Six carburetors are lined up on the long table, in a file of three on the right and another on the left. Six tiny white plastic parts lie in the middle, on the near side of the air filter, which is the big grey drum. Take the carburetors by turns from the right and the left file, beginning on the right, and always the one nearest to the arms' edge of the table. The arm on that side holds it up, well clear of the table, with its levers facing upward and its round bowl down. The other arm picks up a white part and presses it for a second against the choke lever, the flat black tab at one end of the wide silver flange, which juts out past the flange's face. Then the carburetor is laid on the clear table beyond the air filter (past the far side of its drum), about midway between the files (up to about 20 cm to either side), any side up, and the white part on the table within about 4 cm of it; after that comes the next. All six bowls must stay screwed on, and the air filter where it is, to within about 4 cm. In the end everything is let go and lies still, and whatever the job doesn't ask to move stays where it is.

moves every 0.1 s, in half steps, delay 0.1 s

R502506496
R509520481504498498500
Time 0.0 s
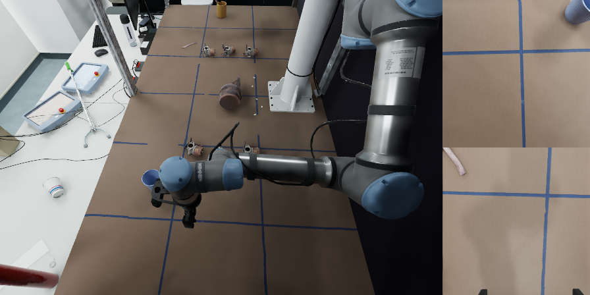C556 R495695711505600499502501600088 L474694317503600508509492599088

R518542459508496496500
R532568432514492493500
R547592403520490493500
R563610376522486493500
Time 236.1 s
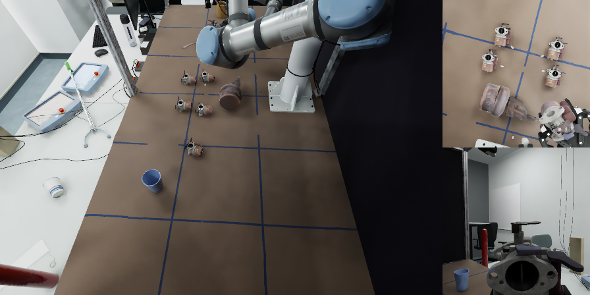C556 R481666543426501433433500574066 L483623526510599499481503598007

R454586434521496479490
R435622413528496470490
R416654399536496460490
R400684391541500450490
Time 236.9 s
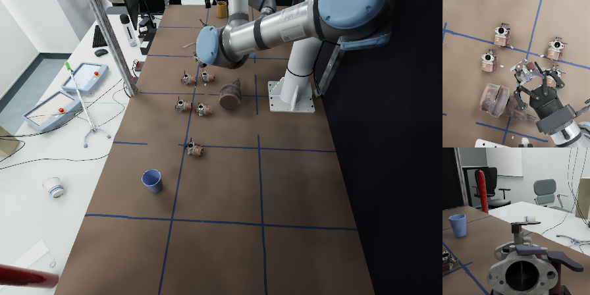C556 R464699523433539437432502574066 L483623526510599499481503598007

R404666463540524430490
R401670478542532420490
R403662493543542413490
R412642511543552409490
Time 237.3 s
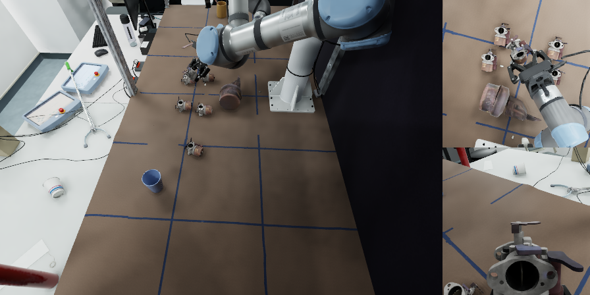C556 R452720518443567452440508580066 L484623526510599499481503598007

R427612526541560410490
R444580535539564412490
R460550540535568418490
R474522542532568424490
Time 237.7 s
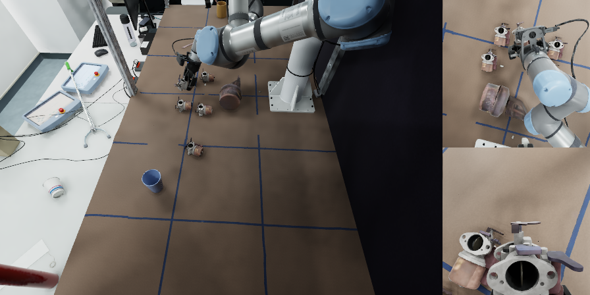C556 R443735520465591476464510593066 L484623526510599499481503598007

R486500537528564434490
R494486532525558445490
R499480524520548455490
R501480516514536467490
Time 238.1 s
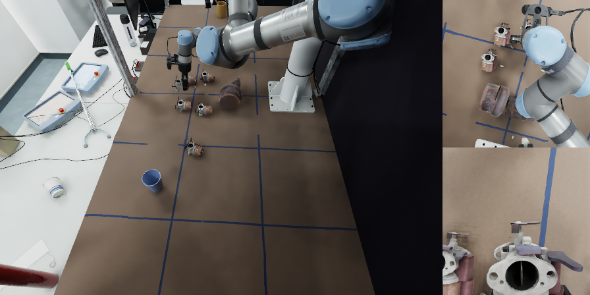C556 R440737525489599494492505600066 L484623526510599499481503598007

R503484510509524479490
R502488504505514488490
R500492502502508494490
R500496500
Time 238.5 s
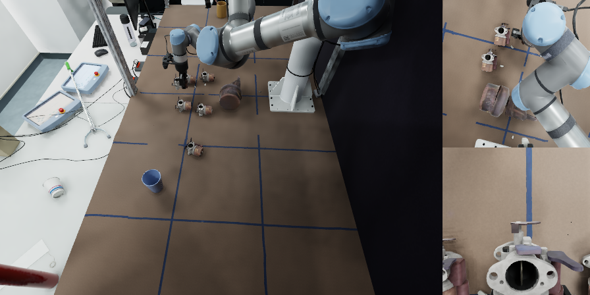C556 R441735526499600500504500600066 L484623526510599499481503598007

hold
hold
hold
hold
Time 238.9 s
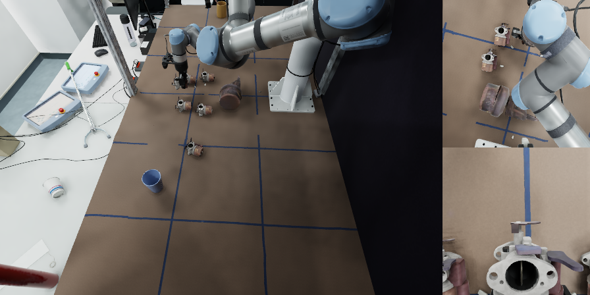C556 R441735526500600500506500600066 L484623526510599499481503598007

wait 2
R498520498
R498564498
R500606498
R504618498
R506596498
R506564500
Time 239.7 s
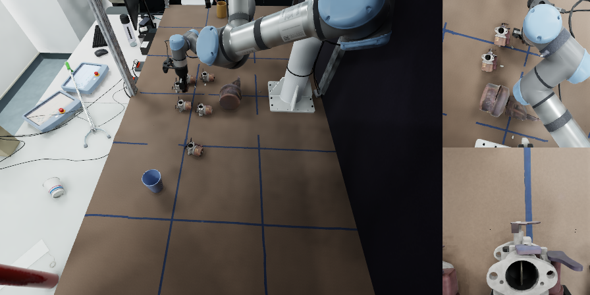C556 R440744527500600500506500600066 L484623526510599499481503598007

R506536500
R506518498
R504510498
R504506498
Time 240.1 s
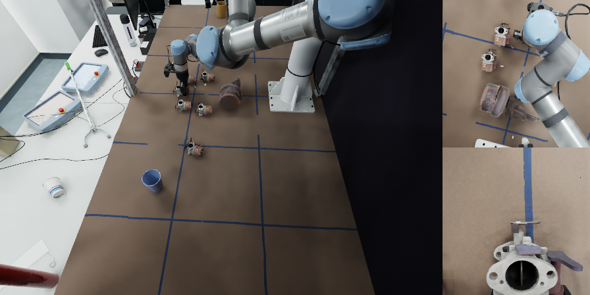C556 R440750527500600500506500600066 L484623526510599499481503598007

R504504498
R504502498
hold
hold
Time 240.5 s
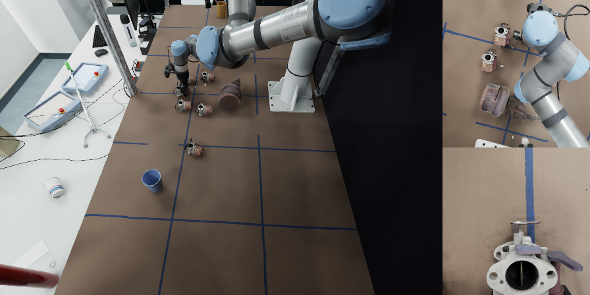C556 R441751526500600500506500600066 L484623526510599499481503598007

hold
hold
hold
hold
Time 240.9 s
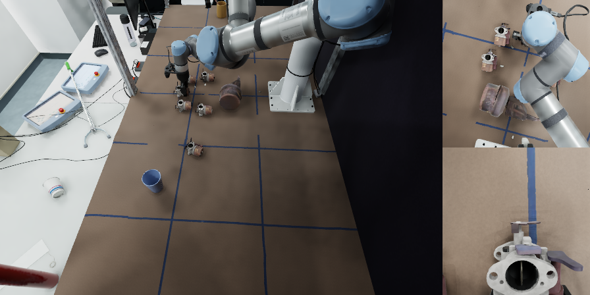C556 R441751526500600500506500600066 L484623526510599499481503598007

R498502504
hold
hold
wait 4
R498496498
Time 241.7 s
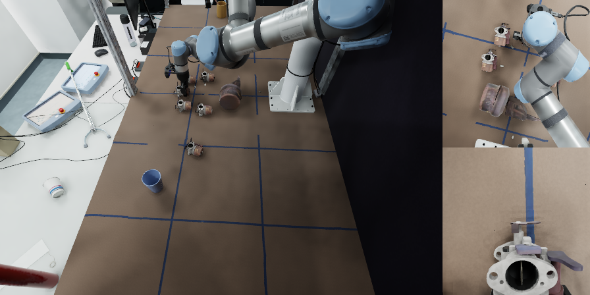C556 R441751527501600500506500600066 L484623526510599499481503598007

R498496498
R500496496
R500496496
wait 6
R500502502500500500514
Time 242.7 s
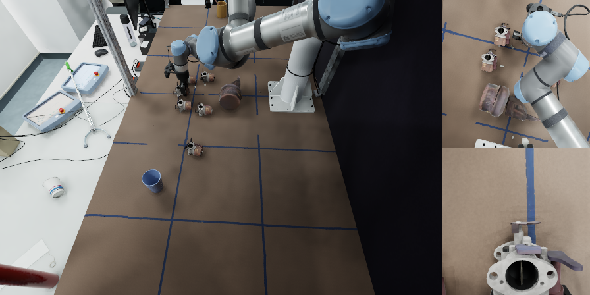C556 R440750526500600500506500600066 L484623526510599499481503598007

R500502502500500500513
R504480504500500500513
R508458506500500500513
R531422518502502500512
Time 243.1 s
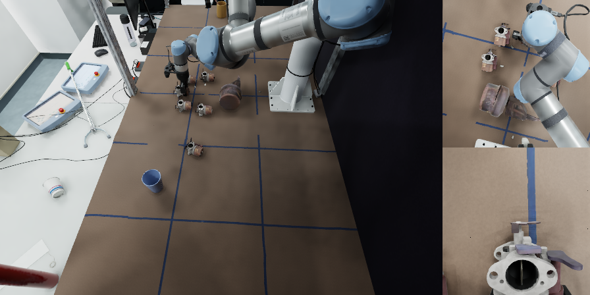C556 R441749526500600500505500600073 L484623526510599499481503598007

R552394531
R577376544502512500500
R595366553500520500500
R610368562500528500500
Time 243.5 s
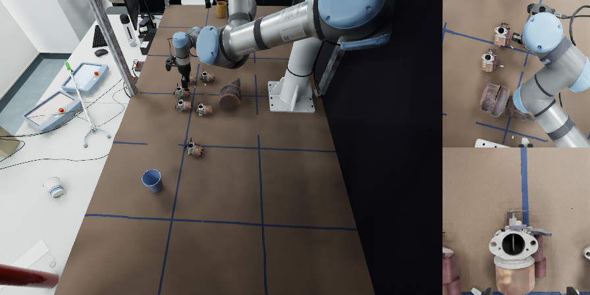C556 R446738528500600500507500600079 L484623526510599499481503598007

R589400551500524498500
R593404555500526498500
R601406556500526498500
R614400562500530500500
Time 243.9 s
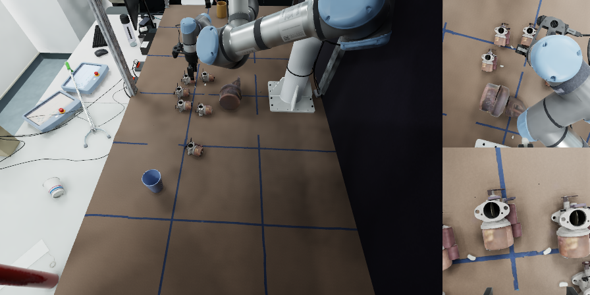C556 R457724534500600500517500599079 L484623526510599499481503598007

R626396567500532500500
R634396571500534500500
R605422556500526498500
R607424558500526498500
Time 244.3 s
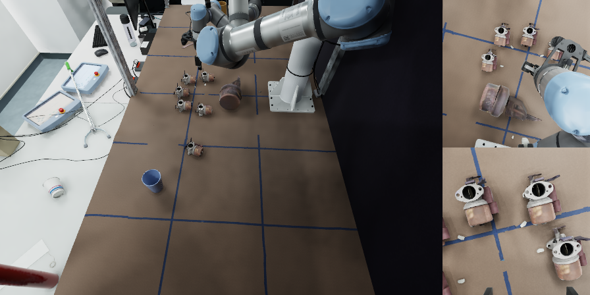C556 R471711541500600499530501596079 L484623526510599499481503598007

R612422560500528498500
R614424560500528498500
R613424558500528500500
R587446545502520500500
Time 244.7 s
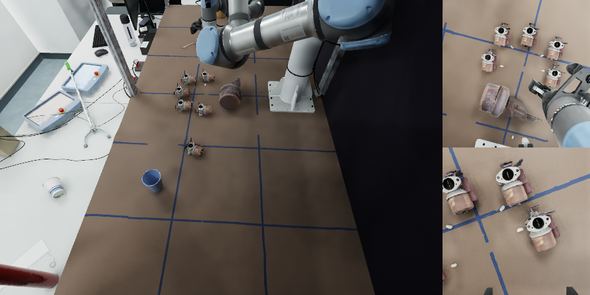C556 R484701548500600499540501592079 L484623526510599499481503598007

R560464531502514500500
R535482518502508500500
R519494511
R510500505
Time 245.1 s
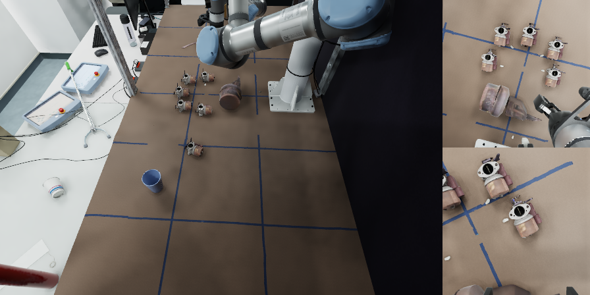C556 R492695552500600499546501589079 L484623526510599499481503598007

R506502504
R504504502
hold
hold
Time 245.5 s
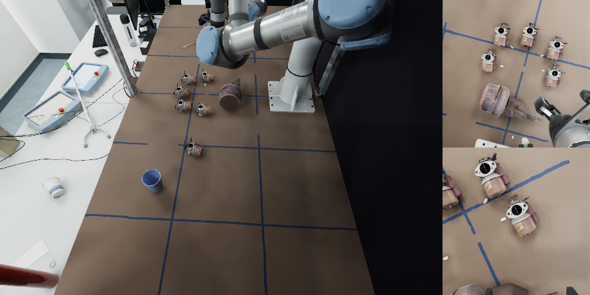C556 R493695552500600500547500588079 L484623526510599499481503598007

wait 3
R512514491500496500500
R554554471502486500500
R619606441504472498500
R695654413506456500500
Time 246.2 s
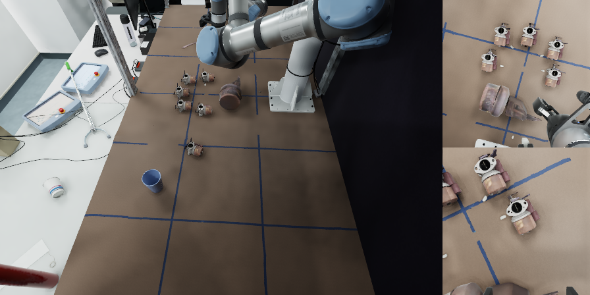C556 R495698551500600500545500589079 L484623526510599499481503598007

R674632424504462500500
R725650413502452500500
R673608436500464500500
R718618430500458500500
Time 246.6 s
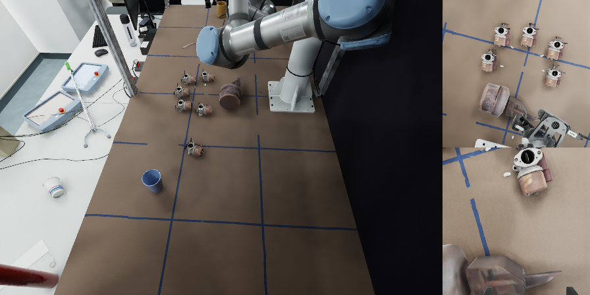C556 R517715542501600502530498595079 L484623526510599499481503598007

R748616430498454500500
R705590444498462500500
R708580450496464500500
R666558465494472500500
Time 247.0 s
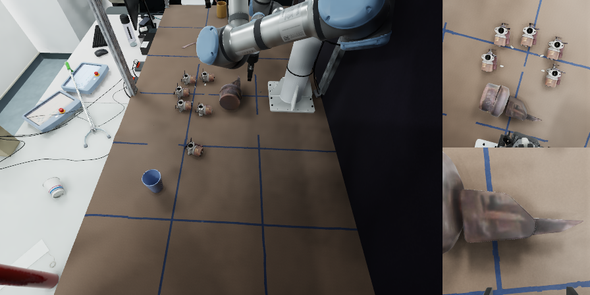C556 R543729534500600502513498599079 L484623526510599499481503598007

R619538475496480500500
R575522486496486500500
R542510492498492500500
R520504497
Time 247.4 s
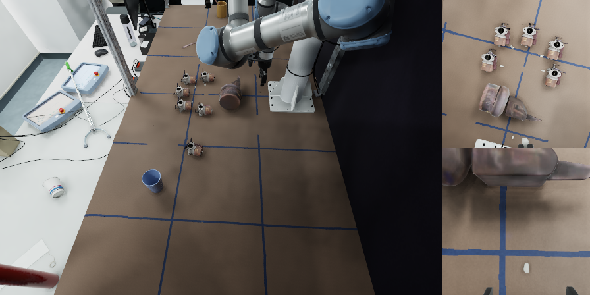C556 R559735530500600501503499600079 L484623526510599499481503598007

R508500498
hold
hold
hold
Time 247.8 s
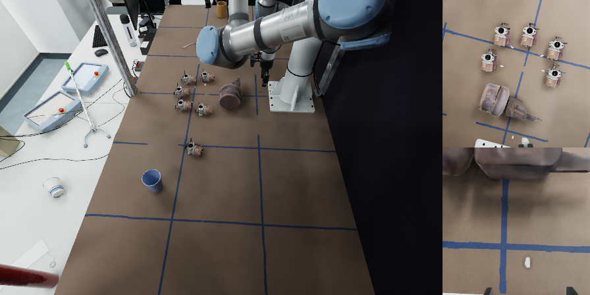C556 R561735530500600500502500600079 L484623526510599499481503598007

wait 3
L496504502
L486520507
L471544516500502500493
L451578525500504502493
L434614536500508502493
L418650543500510504493
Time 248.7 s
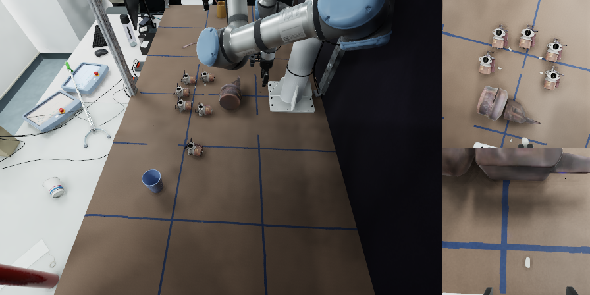C556 R561735530500600500502500600079 L480628528510600499482503598007

L408684545500512504493
L402718544498514504493
L400748538498516504493
L425700526498512504493
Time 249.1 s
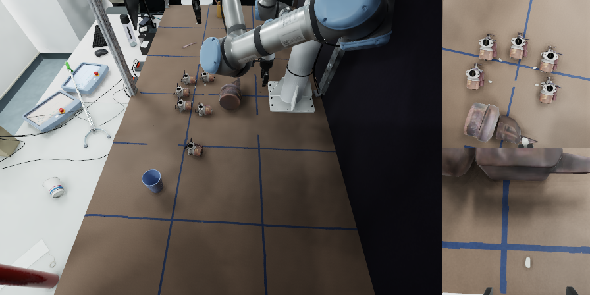C556 R561735530500600500502500600079 L469648533508600499486502599007

L429718518500512504493
L436736510500512504493
L438768499500514506493
L456718496500512504493
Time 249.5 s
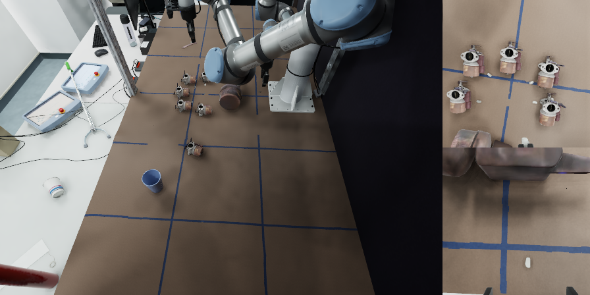C556 R561735530500600500502500600079 L460674536506600498492502600007

L463734486500512504493
L471742476502512504493
L478760465502512506493
L486708469502510504493
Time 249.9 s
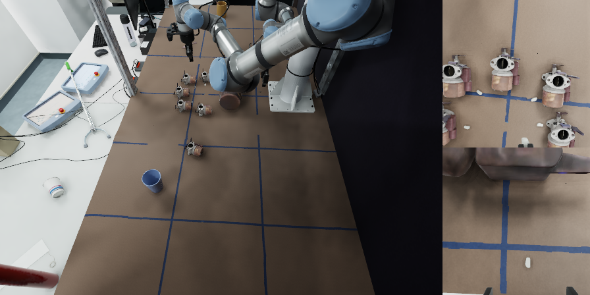C556 R561735530500600500502500600079 L454703535504600498497502600007

L496706460502510504493
L503698454502510504493
L509696449502510504493
L513684447502508504493
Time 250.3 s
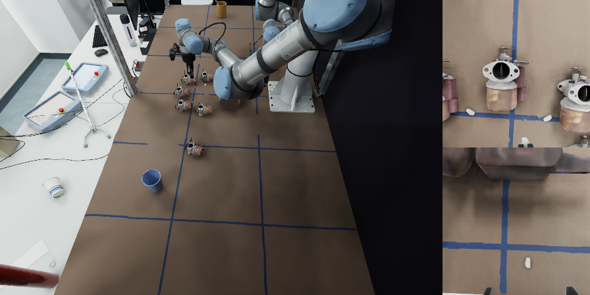C556 R561735530500600500502500600079 L453728531502600500501500600007

L513656451500508502493
L514618461
L511578473
L509546483
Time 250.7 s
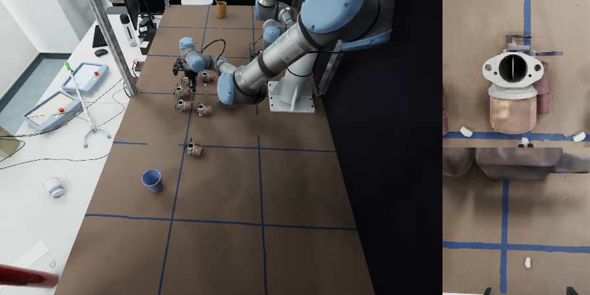C556 R561735530500600500502500600079 L454747525500600500504500600007

L506526492
L506514496
L504508498
L504506500
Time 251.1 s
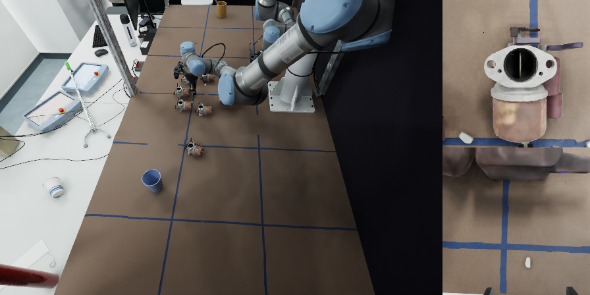C556 R561735530500600500502500600079 L454751524500600500505500600007

L504506500
L502504500
hold
hold
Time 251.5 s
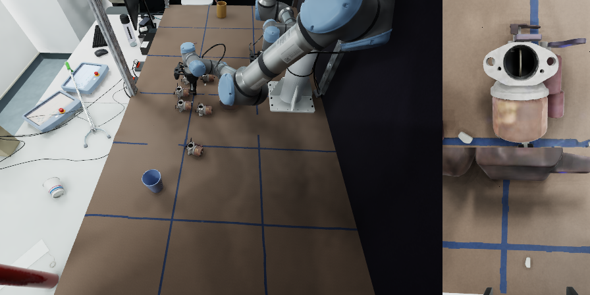C556 R561735530500600500502500600079 L454752523501600500505500600007

hold
hold
hold
L500498500502500502515
L500498500502500502515
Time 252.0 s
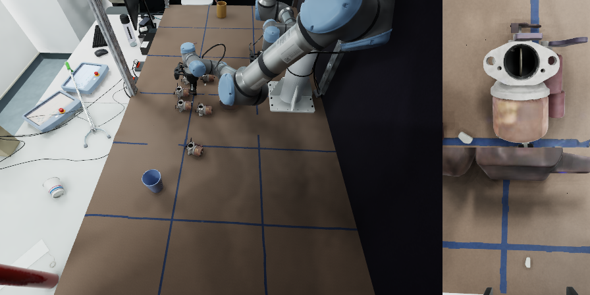C556 R561735530500600500502500600079 L454752523501600500505500600007

L500478500502500502515
L500460498500500500515
L501424484500500500507
L500394470
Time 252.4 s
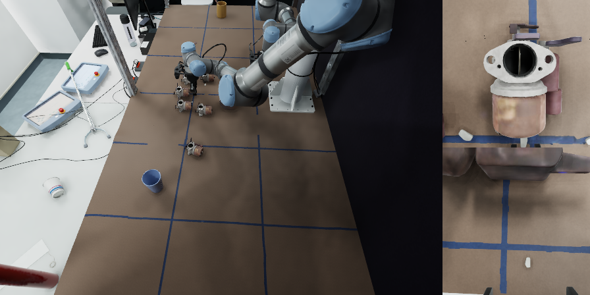C556 R561735530500600500502500600079 L455750524500600500506500600021

L501376448500512500500
L504368432500524500500
L507372411500536500500
L510376397498544500500
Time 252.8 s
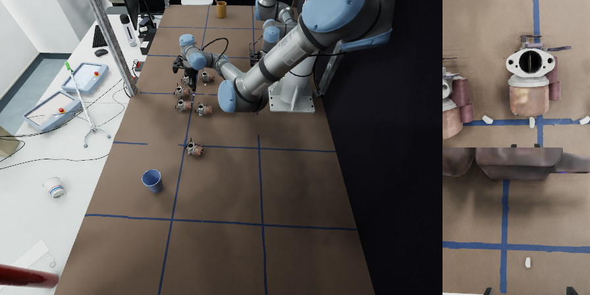C556 R561735530500600500502500600079 L455736519500600500510500600021

L512392393498544500500
L512408395498542500500
L508434421500532500500
L505458446500520500500
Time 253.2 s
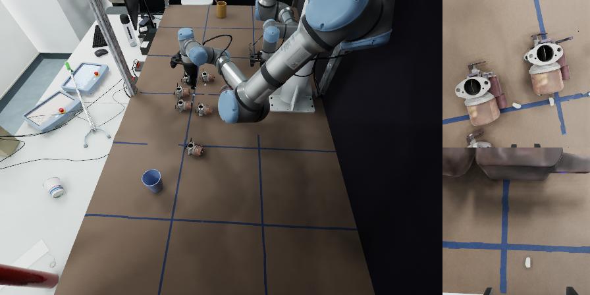C556 R561735530500600500502500600079 L456723507500600500528500596021

L502476468500512500500
L499488484
L500494492
L498496494
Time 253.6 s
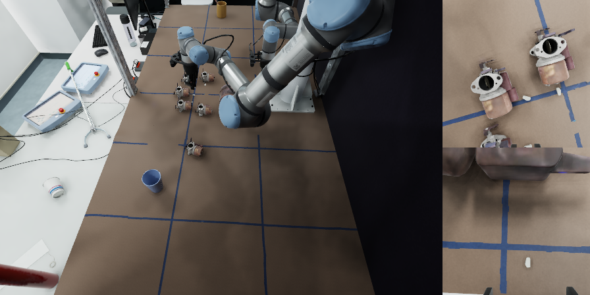C556 R561735530500600500502500600079 L457719502500600500534500594021

L498498496
hold
hold
hold
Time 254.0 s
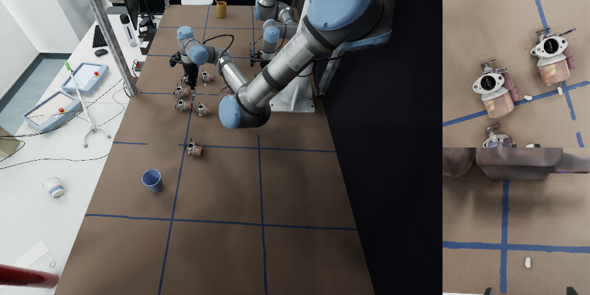C556 R561735530500600500502500600079 L457719501500600500535500594021

hold
L497508482
L492526426
L489550346500502500500
L490568258500506500500
L494558286
L507560231500508500500
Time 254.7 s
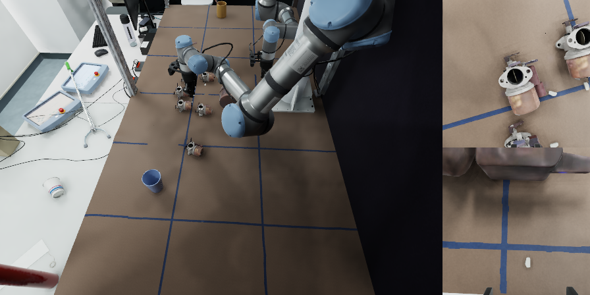C556 R561735530500600500502500600079 L456724486500600500535500594021

L509540297
L526538248500506500500
L544532215500506500500
L541522265
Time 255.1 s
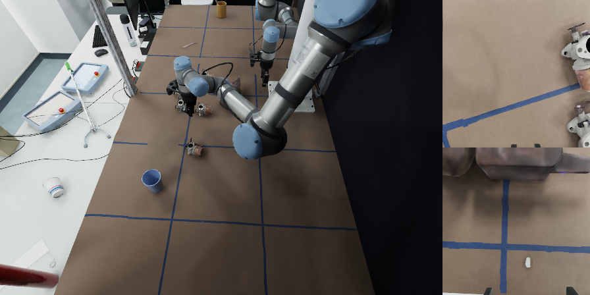C556 R561735530500600500502500600079 L456730457500600499537501593021

L556514254502506500500
L562504278
L556500315
L543498369
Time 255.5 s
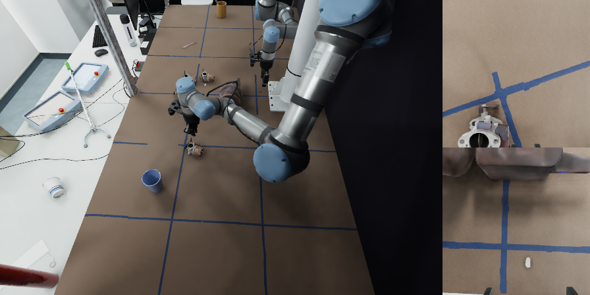C556 R561735530500600500502500600079 L462733426500600500539500592021

L528498422
L516498461
L507498484
L504498496
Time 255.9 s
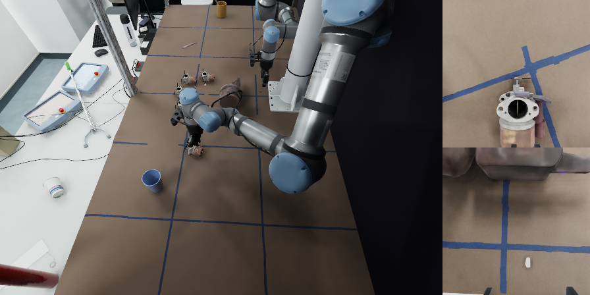C556 R561735530500600500502500600079 L467733414500600500540500592021

hold
L498500506
L496500508
L496500508
L496500506
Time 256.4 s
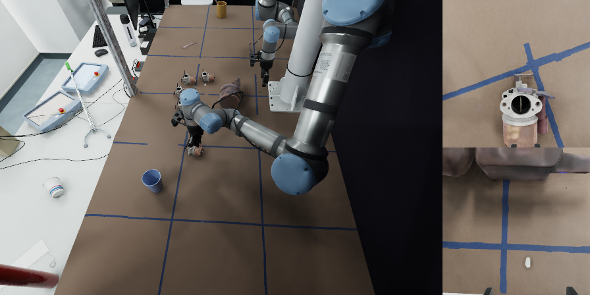C556 R561735530500600500502500600079 L467732413500600500540500592021

L498502504
hold
hold
hold
